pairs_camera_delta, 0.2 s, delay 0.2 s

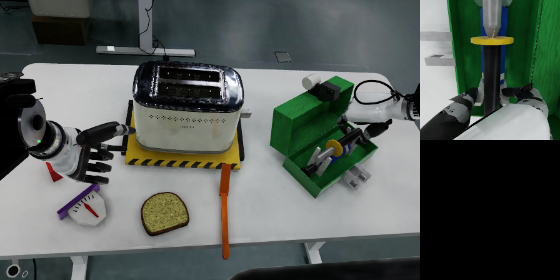R 352 -7 867, -8 66 74, -61 -62 49, 29, tips 21 129 185, 25 176 204, 3 129 154, -17 138 147, -37 148 142. L -147 6 630, 75 -17 64, -46 56 69, 45, tips -27 98 198, -31 176 207, -4 124 152, 14 136 145, 32 148 139. Camera 690, 12 -63 -77

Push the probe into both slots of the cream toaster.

R: position x=-6 y=+1 z=+0 rotation rx=+0.0 ry=+0.0 rz=+0.1 grip=-29 thumb thumb_x=-2 thumb_y=+3 thumb_z=-1 index index_x=-2 index_y=-5 index_z=+0 | L: position x=+0 y=+0 z=+0 grip=-1 index index_x=+0 index_y=+0 index_z=+0
